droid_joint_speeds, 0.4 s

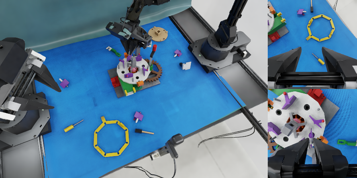R joints -16 12 7 15 58 -56, 82 -29 141, -16 23 -96, 83 56 0, 7. L joints -27 -46 36 -2 63 9, -115 254 299, -28 -51 -81, -82 56 -7, 39. Camera -331 135 646, 42 -20 -89, -39 -92 2

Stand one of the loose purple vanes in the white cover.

[0.00, 0.01, -0.01, -0.01, 0.01, 0.03, 1.00, 0.00, -0.01, 0.01, 0.00, 0.00, 0.00, 0.39]
